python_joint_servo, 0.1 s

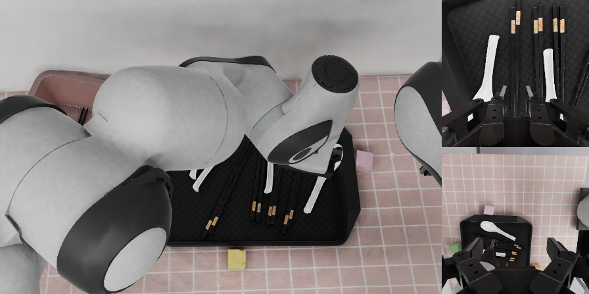R joints 0 -40 -1 -153 -1 112 46, 327 -302 324, -2 0 -100, -100 2 2, 85. L joints -33 33 -17 -111 15 142 94, 409 -170 67, 0 0 -100, 31 95 0, 23. Camera 23 15 1026, 41 -2 -91, -6 -100 0
right.servo_j([0.000, -0.707, -0.016, -2.674, -0.010, 1.947, 0.802])
right.gripper.move(0.085)
left.servo_j([-0.574, 0.582, -0.295, -1.932, 0.264, 2.475, 1.645])
left.gripper.move(0.023)

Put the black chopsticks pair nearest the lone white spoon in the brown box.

left.servo_j([-0.586, 0.655, -0.279, -1.882, 0.280, 2.498, 1.644])
